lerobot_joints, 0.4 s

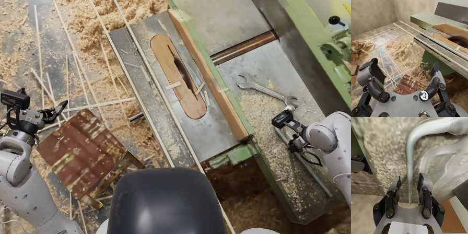R joints -65 5 66 -103 -2 -23 81, 319 -489 31, 0 0 -100, 58 -82 0, 45. L joints 82 -84 -124 -126 50 -33 -62, 462 351 160, 94 -25 -25, -26 -97 1, 121. Camera 157 3 1002, 27 -6 -96, -2 -100 6
{"right_j1.pos": -64.9, "right_j2.pos": 5.4, "right_j3.pos": 66.4, "right_j4.pos": -102.8, "right_j5.pos": -1.8, "right_j6.pos": -22.7, "right_j7.pos": 81.3, "right_grip.pos": 38, "left_j1.pos": 81.9, "left_j2.pos": -84.0, "left_j3.pos": -123.8, "left_j4.pos": -125.7, "left_j5.pos": 50.5, "left_j6.pos": -32.6, "left_j7.pos": -62.1, "left_grip.pos": 100}

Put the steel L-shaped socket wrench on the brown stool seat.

{"right_j1.pos": -72.4, "right_j2.pos": 6.4, "right_j3.pos": 71.2, "right_j4.pos": -102.5, "right_j5.pos": -2.3, "right_j6.pos": -21.9, "right_j7.pos": 78.4, "right_grip.pos": 36, "left_j1.pos": 81.9, "left_j2.pos": -84.0, "left_j3.pos": -123.8, "left_j4.pos": -125.7, "left_j5.pos": 50.5, "left_j6.pos": -32.6, "left_j7.pos": -62.1, "left_grip.pos": 100}
